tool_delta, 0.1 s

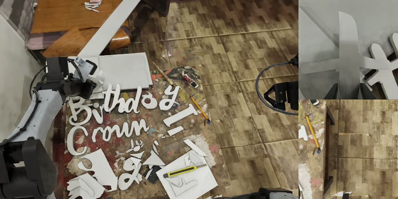R 368 488 253, -10 88 47, 98 1 17, 98. L -230 707 406, 31 78 54, 88 -2 -47, 18. Camera 800, 0 90 43, 100 0 0

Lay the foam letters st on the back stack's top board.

R500500500500500500500 L512444493514502483496
